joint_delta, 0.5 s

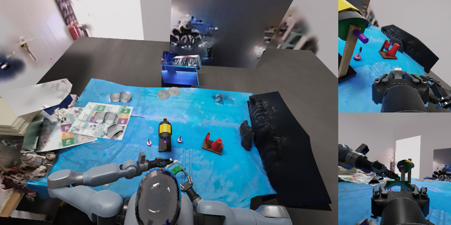R joints -47 14 -66 131 6 36 53, 269 -93 183, 82 57 0, 57 -82 0, 68. L joints 11 -23 54 -131 -89 7 -4, 342 -46 188, 35 -86 -36, -71 -50 50, 20. Camera -56 -20 1242, 62 1 -79, 6 -100 3

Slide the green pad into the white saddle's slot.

R509513506493512492492488 L500500500500500500500487
